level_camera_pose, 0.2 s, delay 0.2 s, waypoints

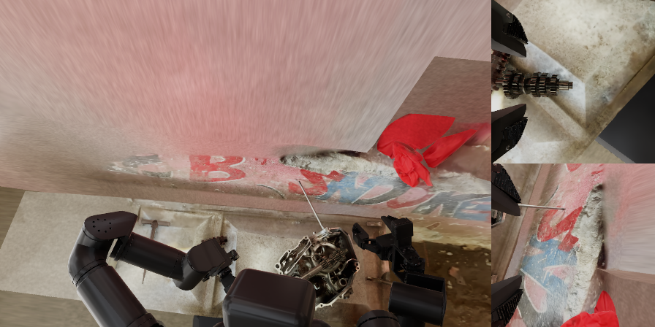R 389 1071 314, -19 59 78, 97 -2 24, 82. L -99 1225 184, -1 100 4, -83 1 -56, 69. Camera 1300, -1 90 43, 100 1 0
R597768328481559578597498524082 L475806296499600504417501444069

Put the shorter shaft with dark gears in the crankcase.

L473808296497600504417500444068
